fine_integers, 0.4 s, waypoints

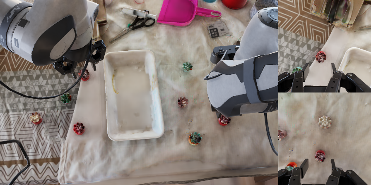R 288 -285 59, -13 -1 -99, 4 -100 1, 54. L 438 97 63, 0 0 -100, 35 -94 0, 54. Camera 17 -6 849, 40 -5 -92, -8 -100 2
28797,-28507,5907,31244,563,-2117,5431,43847,9741,6322,30898,5658,-11,5410

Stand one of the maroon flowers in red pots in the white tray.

28461,-28479,2821,31237,556,-2176,5441,43847,9741,6322,30895,5644,-18,5365
